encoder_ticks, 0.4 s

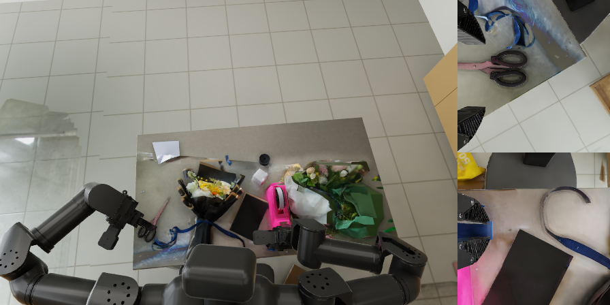R joints -46 -75 85 -152 -17 63 26, 216 -179 47, 7 26 -96, 100 3 9, 16. L joints -74 81 -85 -118 -53 -72 -46, 270 336 110, 0 0 -100, 42 91 0, 80. Camera 51 -19 1324, 40 0 -92, 1 -100 0
1529,1195,3013,323,1858,2760,2339,16,1206,2971,1078,701,1443,1229,1520,80

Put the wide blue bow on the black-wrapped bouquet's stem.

1519,1296,2895,238,1714,2957,2303,0,1206,2971,1078,701,1443,1229,1520,80
